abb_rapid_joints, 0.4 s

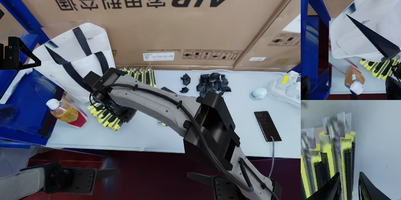R joints 61 143 128 -71 0 91, 242 127 41, 3 6 -100, -50 -87 -7, 25. L joints 13 78 97 -83 7 11, 280 353 308, 45 -2 -89, 0 -100 2, 98. Camera 65 0 556, 44 4 -90, 5 -100 -2
T_ROB_R: MoveAbsJ [60.8,142.8,128.0,-71.3,-0.3,90.8], vmax, fine, tool0;
T_ROB_R: g_MoveTo 25.2;
T_ROB_L: MoveAbsJ [12.8,77.9,97.2,-83.1,6.6,11.0], vmax, fine, tool0;
T_ROB_L: g_MoveTo 98.1;

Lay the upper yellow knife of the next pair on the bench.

T_ROB_R: MoveAbsJ [60.8,142.7,128.0,-71.4,-0.3,90.9], vmax, fine, tool0;
T_ROB_R: g_MoveTo 0.0;
T_ROB_L: g_MoveTo 98.2;
